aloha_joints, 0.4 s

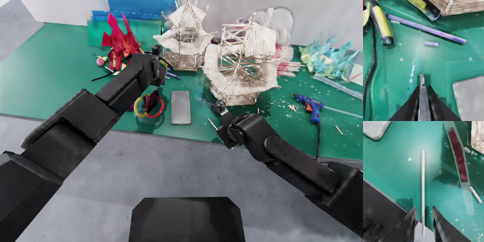R joints -14 30 49 -109 -21 -20 74, 462 -129 38, 38 11 -92, 51 -85 11, 23. L joints 41 -14 -45 66 36 20 -64, 691 121 54, 42 -10 -90, -21 -98 1, 12. Torso joints 69. Base. Camera 217 26 550, 50 0 -87, -1 -100 0
[0.712, -0.238, -0.782, 1.144, 0.633, 0.343, -1.125, 0.12, -0.240, 0.519, 0.855, -1.897, -0.372, -0.343, 1.297, 0.23, 0.069, 0.000, 0.000, 0.000]

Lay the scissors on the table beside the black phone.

[0.712, -0.219, -0.785, 1.075, 0.633, 0.318, -1.051, 0.00, -0.240, 0.515, 0.857, -1.864, -0.386, -0.333, 1.249, 0.24, 0.069, 0.000, 0.000, 0.001]
